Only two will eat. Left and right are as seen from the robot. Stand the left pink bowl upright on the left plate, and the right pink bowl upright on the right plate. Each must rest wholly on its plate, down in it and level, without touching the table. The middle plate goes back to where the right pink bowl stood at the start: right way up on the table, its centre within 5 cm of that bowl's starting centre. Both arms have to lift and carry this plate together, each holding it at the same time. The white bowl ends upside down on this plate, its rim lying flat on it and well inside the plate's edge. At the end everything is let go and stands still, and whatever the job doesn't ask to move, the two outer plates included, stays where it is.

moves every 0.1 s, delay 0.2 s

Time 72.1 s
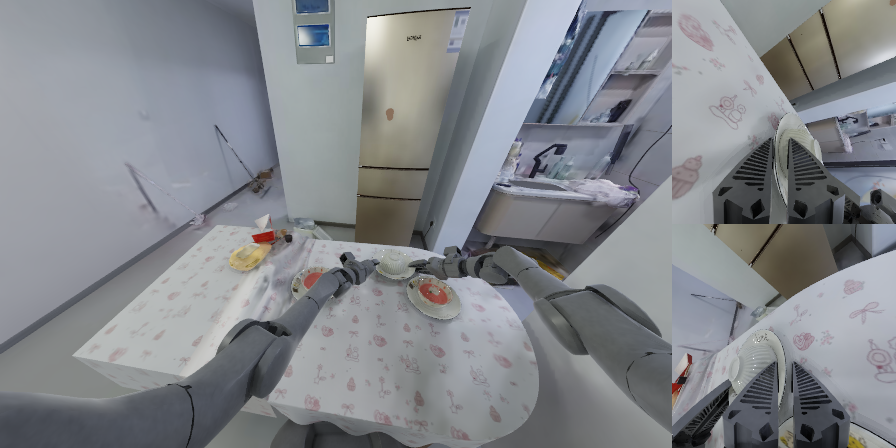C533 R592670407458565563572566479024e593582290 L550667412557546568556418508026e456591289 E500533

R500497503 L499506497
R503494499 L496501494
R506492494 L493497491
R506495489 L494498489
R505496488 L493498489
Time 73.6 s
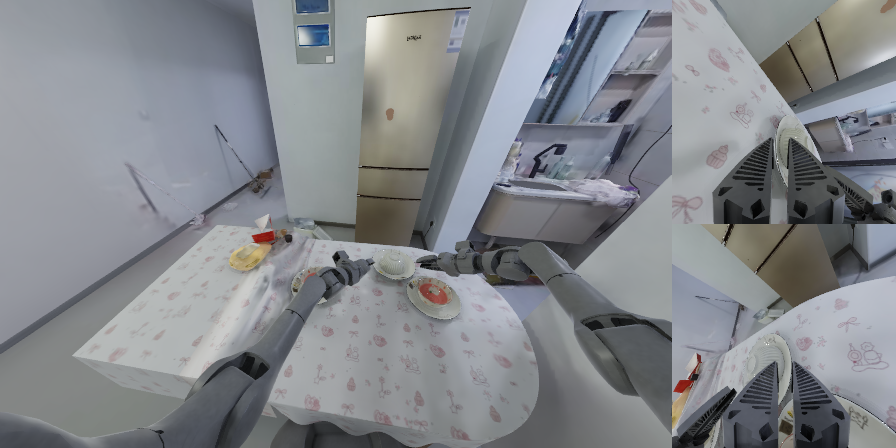C533 R596657402458565564573566481024e602585278 L541658405555547569559419508026e447600277 E500533

R500501498 L500502499
L501501499
L501501499
L501501498
L501501499
L500501499
hold
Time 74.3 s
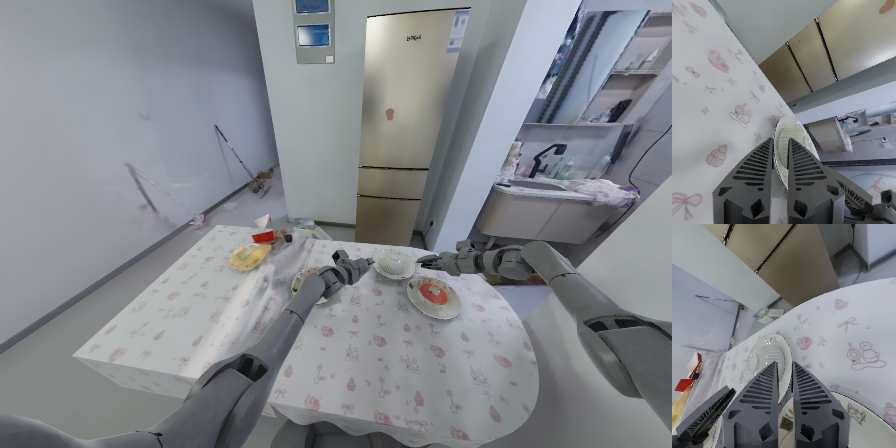C533 R596657401458565564573566480024e602585278 L541658404555547569559419508026e446601276 E500533

hold
hold
hold
hold
hold
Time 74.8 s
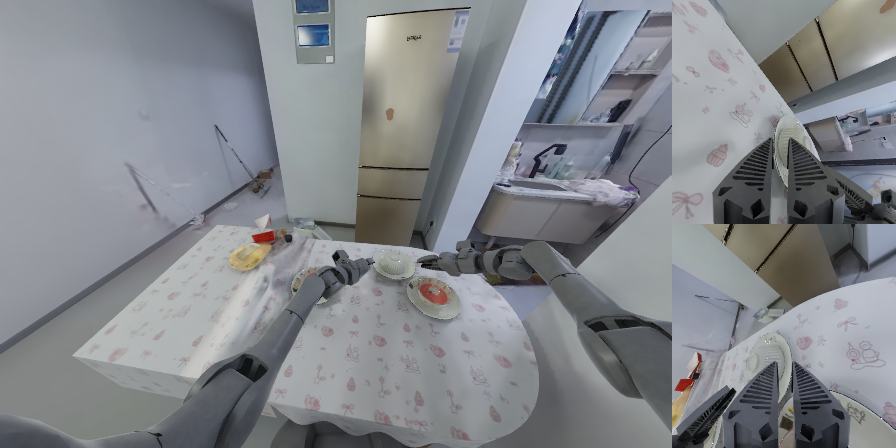C533 R596657401458565564573566480024e602585278 L541658404555547568559419508026e446601276 E500533

hold
hold
hold
hold
hold
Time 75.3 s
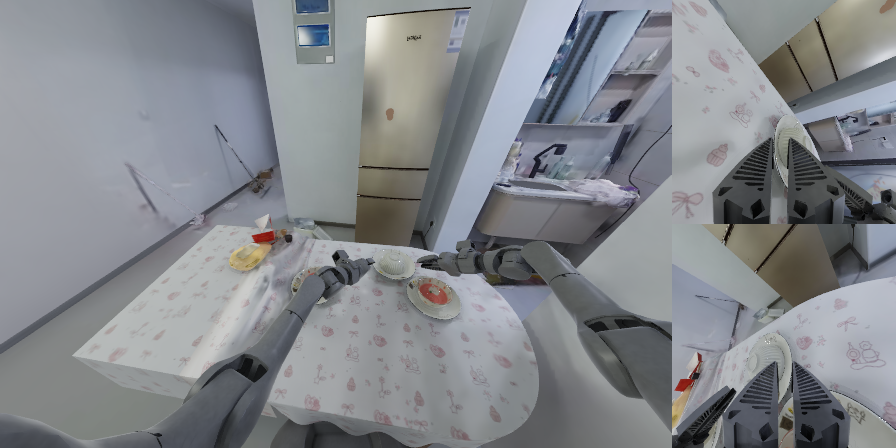C533 R596657401458565564573566480024e602585278 L541658404555547568559419508026e446601276 E500533

done
